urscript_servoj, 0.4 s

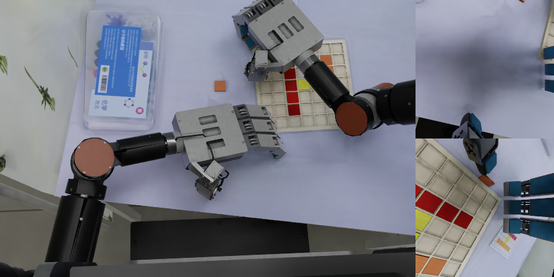R joints -36 88 137 54 -54 -61 -32, 533 -83 38, 6 1 -100, -100 3 -6, 27, tips -101 -66 136, -95 -105 132, -69 -121 128, -43 -137 124. L joints -82 -112 -76 93 -49 -66 -101, 270 -5 33, -12 15 -98, 70 -69 -19, 142, tips -105 37 147, -155 202 129, -125 219 128, -94 233 127. Camera 85 36 907, 28 -1 -96, -4 -100 0
servoj([-0.6253, 1.5334, 2.3920, 0.9431, -0.9474, -1.0711, -0.5660]) # right
rq_move(206) # right
set_thumb([-0.101, -0.066, 0.136]) # right
set_index([-0.095, -0.105, 0.132]) # right
set_middle([-0.069, -0.121, 0.128]) # right
set_ring([-0.043, -0.137, 0.124]) # right
servoj([-1.4395, -1.9558, -1.3235, 1.6290, -0.8527, -1.1466, -1.7661]) # left
rq_move(6) # left
set_thumb([-0.105, 0.037, 0.147]) # left
set_index([-0.155, 0.202, 0.129]) # left
set_middle([-0.125, 0.219, 0.128]) # left
set_ring([-0.094, 0.233, 0.127]) # left

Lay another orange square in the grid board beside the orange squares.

servoj([-0.6208, 1.5329, 2.3953, 0.9801, -0.9017, -1.0744, -0.6088]) # right
rq_move(198) # right
set_ring([-0.043, -0.136, 0.124]) # right
set_ring([-0.093, 0.233, 0.128]) # left
